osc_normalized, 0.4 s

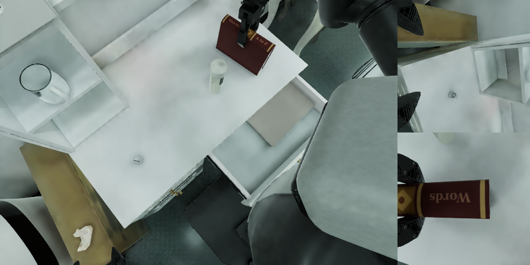R 496 -383 112, -14 4 -99, 16 -98 -6, 46. L 262 445 208, 74 -29 -60, -36 -93 1, 92. Camera 195 137 865, 19 -17 -97, -67 -75 0

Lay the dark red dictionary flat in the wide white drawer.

[-0.048, -0.014, 0.167, -0.015, 0.001, -0.001, 0.98, 0.000, 0.000, 0.000, 0.000, 0.000, 0.000, -1.00]
